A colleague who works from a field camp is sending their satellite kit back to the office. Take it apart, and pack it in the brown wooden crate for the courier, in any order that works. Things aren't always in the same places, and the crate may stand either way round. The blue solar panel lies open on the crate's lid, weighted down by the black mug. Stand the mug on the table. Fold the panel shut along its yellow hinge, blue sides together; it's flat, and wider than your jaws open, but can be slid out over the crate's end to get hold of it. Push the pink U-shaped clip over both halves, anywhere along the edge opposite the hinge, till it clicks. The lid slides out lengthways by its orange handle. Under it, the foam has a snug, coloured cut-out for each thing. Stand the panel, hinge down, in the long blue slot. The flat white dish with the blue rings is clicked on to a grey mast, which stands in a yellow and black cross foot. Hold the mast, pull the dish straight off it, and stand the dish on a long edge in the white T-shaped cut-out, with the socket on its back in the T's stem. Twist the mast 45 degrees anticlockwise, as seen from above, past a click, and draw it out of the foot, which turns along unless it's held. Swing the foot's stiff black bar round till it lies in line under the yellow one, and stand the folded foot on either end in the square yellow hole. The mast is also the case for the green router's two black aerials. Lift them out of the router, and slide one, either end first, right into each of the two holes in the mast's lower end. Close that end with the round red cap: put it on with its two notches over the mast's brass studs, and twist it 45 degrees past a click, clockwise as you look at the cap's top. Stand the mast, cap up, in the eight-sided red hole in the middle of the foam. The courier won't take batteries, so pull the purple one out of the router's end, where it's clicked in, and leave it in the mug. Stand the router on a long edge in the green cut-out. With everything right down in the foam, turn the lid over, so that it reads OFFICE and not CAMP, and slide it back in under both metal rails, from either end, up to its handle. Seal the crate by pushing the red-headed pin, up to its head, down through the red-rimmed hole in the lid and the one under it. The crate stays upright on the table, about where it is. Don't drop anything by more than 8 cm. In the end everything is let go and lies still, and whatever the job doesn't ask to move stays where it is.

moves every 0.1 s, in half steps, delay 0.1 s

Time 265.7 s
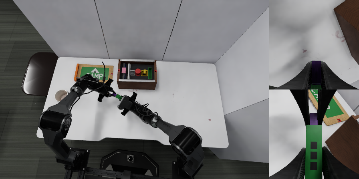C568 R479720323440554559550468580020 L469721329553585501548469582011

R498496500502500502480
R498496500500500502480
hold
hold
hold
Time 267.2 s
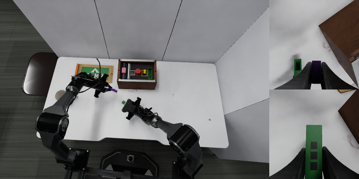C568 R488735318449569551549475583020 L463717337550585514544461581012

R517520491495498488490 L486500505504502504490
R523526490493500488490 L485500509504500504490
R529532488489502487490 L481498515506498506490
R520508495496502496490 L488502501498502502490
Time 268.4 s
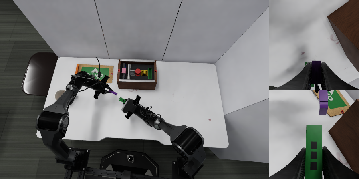C568 R484724319439555558550470581020 L464717333553585504548467581012

R510498503 L494510500
R510498503 L496508500
R510498503 L498504500
R510498501
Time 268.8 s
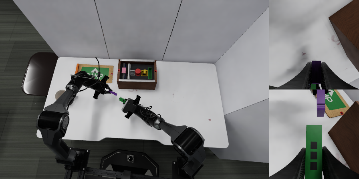C568 R485724319439554558550469581020 L463718333553585503548467581012

R506498500
hold
hold
hold
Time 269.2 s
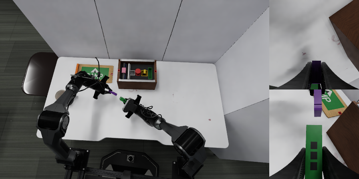C568 R485723319439554558550469581020 L463718333553585502549467581012

R502504500
hold
hold
hold
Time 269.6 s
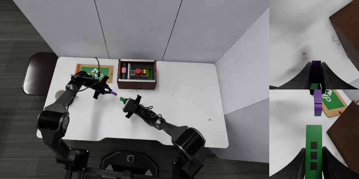C568 R486723319440554558550469581020 L463718333553585502549467581012

R532462500500504494490 L449494514509500509490
R564422499499506490490 L400486528519500519490
R584402524496522494490 L360480533524500528490
R592402547492536499490 L346472532526500532490
R586414576486550505490 L343470522525500536490
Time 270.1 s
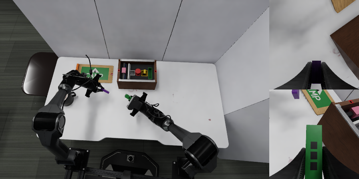C568 R498709323448558563557468576020 L444716337543589511551465579012

R581420594481560513490 L343468514523502536490
R573434613477568518490 L344466502519502539490
R565448623475572518490 L343464496517502539490
R560478632473574512490 L344460486515500539490
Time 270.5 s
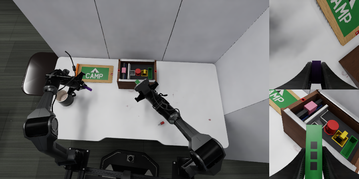C568 R509697338465560572580480556020 L422713339528594520557467576012

R558504632471574508490 L346458479513500539490
R559528618474568502490 L360464472509498537490
R560542602478564498490 L373470469507498536490
R556554578484554495490 L395482470504500532490
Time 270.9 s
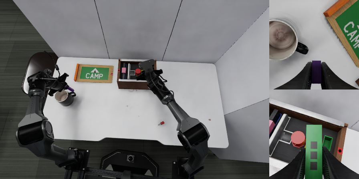C568 R518696360491569572597490521020 L398707336509596525561474575012

R551558562487546493490 L412492472504500528490
R535558538493530492490 L443514482503500520490
R519556519498516494490 L467532490503500512490
R507536508500506496490 L486524497503502508490
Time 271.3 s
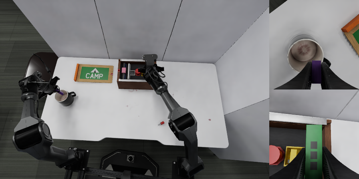C568 R526705370510574566599488499020 L385708331498597526564481575012

R500520504 L492512501502502506490
R496508504 L492504503
R494506504 L494502502
R494506504 L494502502
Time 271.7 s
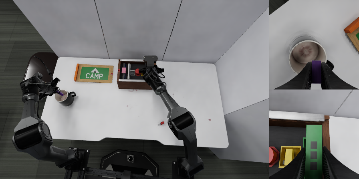C568 R527708370512574566599487496020 L385710331497596526564481574012

R496506504 L496502500
R496506504
R496506502
R496504500
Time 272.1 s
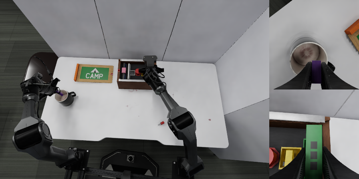C568 R527709370512574566599487497020 L384710331496596527564482574012

hold
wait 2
R500504500
R502510500498500500490
R502512498
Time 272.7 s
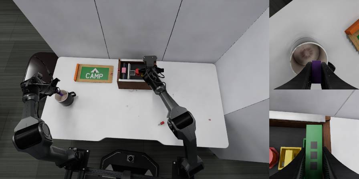C568 R527709371512574566599487497020 L384710331496596527565482574012

R500516496496500500490
R498520496494500502490
R498522496494500502490
R498524494494500502490
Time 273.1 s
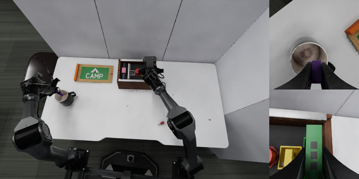C568 R526711370512575565599486497020 L384710331496596527565482574012

R500518494
R500518496
R500520498
R500522498
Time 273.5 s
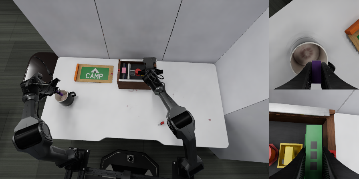C568 R526714370512576564599487498020 L384710331496596527565482574012

R502522498
R502522500
R502522500
R502522500
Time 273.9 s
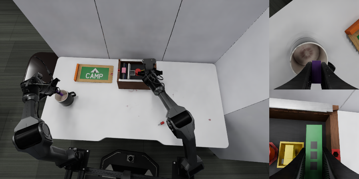C568 R526716370511576564599488497020 L384710331496596527565482574012

R504522500
R504514500
R504514498
R506514498
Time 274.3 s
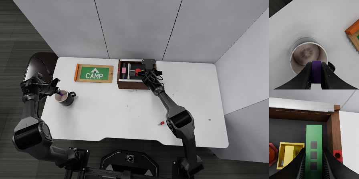C568 R525717370511575565599488497020 L384710331496596527565482574012

R504514498
R504512496
R504512498
R500500500500500500490
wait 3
R498502494
R495504490498500500490
R493506484496500500490
R489508481
R488510479494500500490
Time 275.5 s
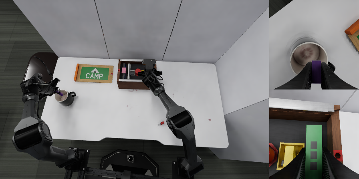C568 R525718370510575565599489497020 L384710331496596527565482574012

R495510484490502505490
R499512490488502507490
R504512496489502509490
R504514498487502509490
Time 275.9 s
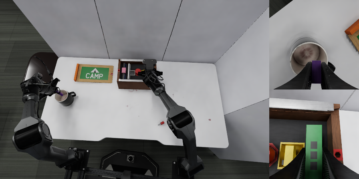C568 R526718370509576565600491497020 L384710331496596527565482574012

R504516502487502509490
R504516502488502507490
R502524498488502507490
R500530494488500505490
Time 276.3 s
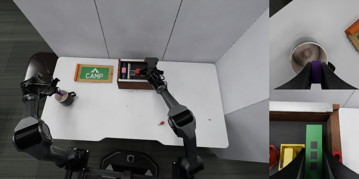C568 R526717371505578562600497496020 L384710331496596527565482574012

R499536490488500503490
R499540490488500503490
R499546488486498503490
R501546488486498503490
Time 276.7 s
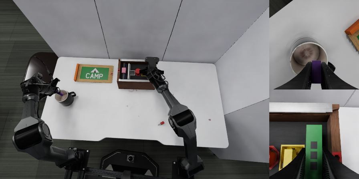C568 R526717371503579561600499496020 L384710331496596527565482574012

R499552488486498501490
R499558488488500499490
R499564488488500499490
R499568488488500499490
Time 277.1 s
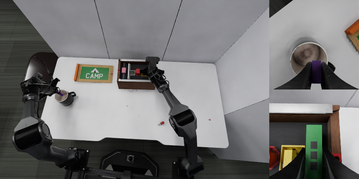C568 R526717371501579561600501497020 L384710331496596527565482574012

R500500500500500500490
hold
R500508498
R500508498
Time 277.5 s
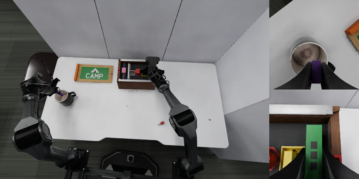C568 R526717372501579562600501497020 L384710331496596527565482574012

R498498498
R498486496
R498474494500500496490
R497462492499500492490
R497452490501500488490
R497442490503500486490
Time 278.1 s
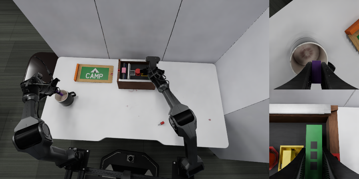C568 R527717371503580560600499496020 L384710331496596527565482574012

R497442492505500484490
R495444492507500485490
R496456494507500489490
R496466494507500491490
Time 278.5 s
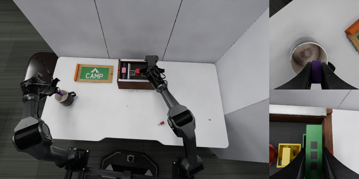C568 R527713370510579560599490496020 L384710331496596527565482574012

R496480496506500496490
R498494496
R496492498
R492482501506500502490
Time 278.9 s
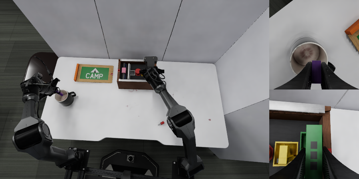C568 R528714369513579560599486496020 L384710331496596527565482574012

R490474505508500503490
R490472505506498504490
R490474503506498502490
R490472503506498502490
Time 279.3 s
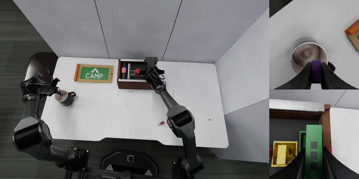C568 R528715369514579560599486495020 L384710331496596527565482574012

R490474503506498502490
R492476503506498502490
R496478502
R498484502
R498494502
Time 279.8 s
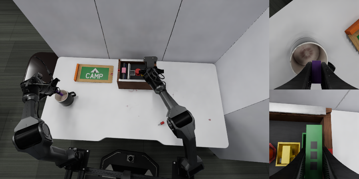C568 R527712369513578562599487496020 L384710331496596527565482574012

hold
hold
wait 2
R498508498
R498514498498500500490
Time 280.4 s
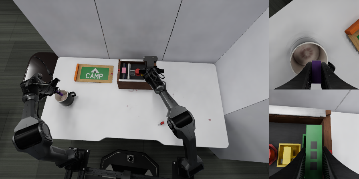C568 R527712370513577563599487496020 L384710331496596527565482574012

R496520496496498500490
R496524496
R498530496
R498534494
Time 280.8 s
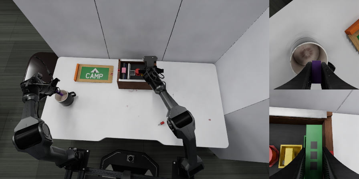C568 R526711370512576563599488496020 L384710331496596527565482574012

R500540494494500498490
R502542496
R502540496
R502540496
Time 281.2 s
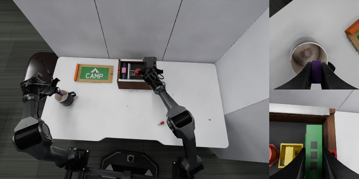C568 R526714370511577563599489496020 L384710331496596527565482574012

R502540498
R504534498
R504528496
R504524496
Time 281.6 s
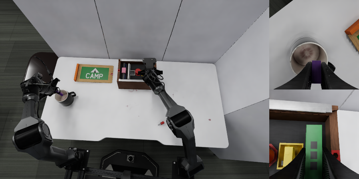C568 R526716370511577563599489496020 L384710331496596527565482574012

R504524494
R504524494
R504524494
R504520496
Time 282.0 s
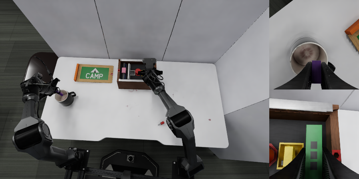C568 R526717370511577563599489496020 L384710331496596527565482574012

R504516496
R504516496
R500500500500500500490
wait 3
R498502494
R495506490498500500490
R495508484
R493510481494500500490
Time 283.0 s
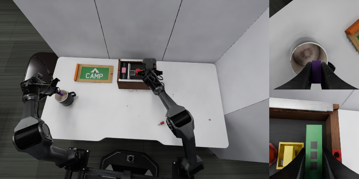C568 R526717370511577563599488496020 L384710331496596527565482574012

R493510481494500500490
R495510486492500505490
R500508494491502509490
R504504500491502511490
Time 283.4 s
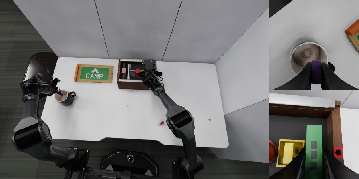C568 R526719369510577563599489497020 L384710331496596527565482574012

R506506504489504511490
R509504507491504511490
R507498508493504509490
R502496504495502508490
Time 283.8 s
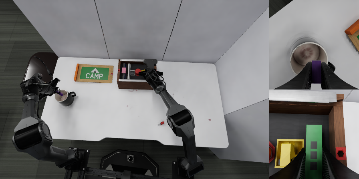C568 R526722370507581558600494496020 L384710331496596527565482574012

R502494500497500508490
R502496500496500506490
R502500498496500506490
R500504496494498506490
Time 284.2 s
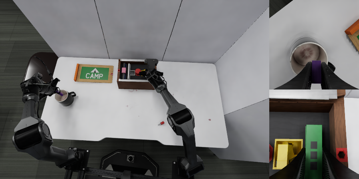C568 R526723370505583556600497496020 L384710331496596527565482574012

R500504496494498506490
R500508498
R500514498
R498520498
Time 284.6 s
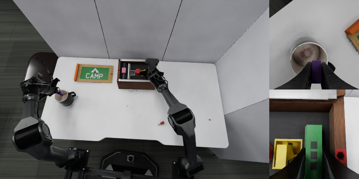C568 R527723370502583555600499497020 L384710331496596527565482574012

R498524498
R498530498
R498536496
R500540496
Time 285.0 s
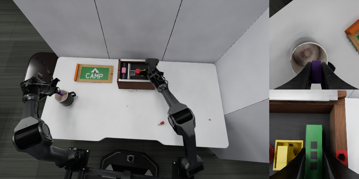C568 R526723370502583556600500497020 L384710331496596527565482574012

R500540494
R500538494
R500500500500500500490
hold
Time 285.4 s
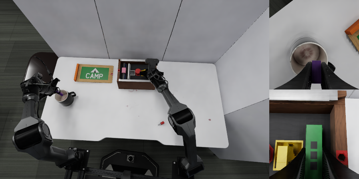C568 R526723370501583556600500497020 L384710331496596527565482574012

R500504500
R500506500
R500506500500500500514 L498518506
R500504500500500500511 L499534510
R500488500500500500508 L499552510
R510472499 L499566510
R510448495 L500572506
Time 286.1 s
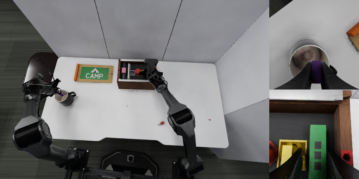C568 R525723370501582557600501498030 L383714332495596527564482575012

R508426493 L502574506
R505402490 L502570506
R501382486 L504568506
R499402488 L504560506
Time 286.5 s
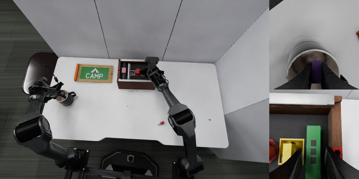C568 R526717369503584554600498497030 L383725332495596527564483575012

R497434492 L504556506
R496460494 L506536504
R496472496 L506522504
R496472496 L506512504
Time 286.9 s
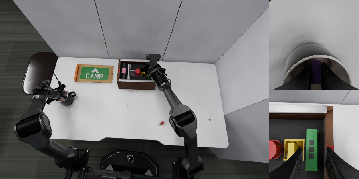C568 R527710368503584555600499496030 L383732332495596527564483575012

R494470498 L506510504
R496472498 L506510502
R498478500 L506510502
R498490498 L504508502
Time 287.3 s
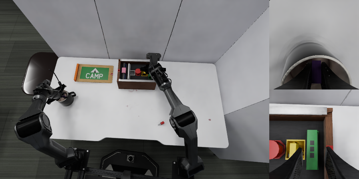C568 R527707368502583556600500497030 L383733332495596527564482574012

L502506500
hold
hold
hold
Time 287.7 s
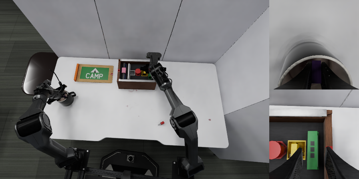C568 R527706368502583556600500497030 L383734332496596527565482574012

hold
L500500500500500500514
L500500500500500500509
L500500500500500500505
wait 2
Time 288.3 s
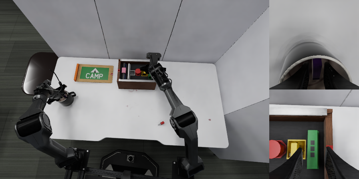C568 R527706368502583556600500497030 L383734332496596527565482574020

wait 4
L500478500
L498456500
L500432504502500500500
L499412510504502502500
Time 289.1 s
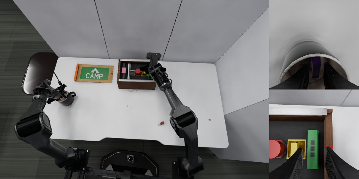C568 R527706368502583556600500497030 L384731332496596526565482574020

L500412522507512508500
L504420532509522511500
L514442551515538517505
L519460569520550521505
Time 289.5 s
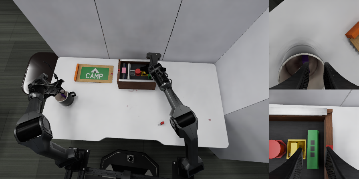C568 R527706368502583556600500497030 L384720337496595531571481568021

L526488586524562528507
L530508602528566532505
L536530600527566534505
L537538595525564536500
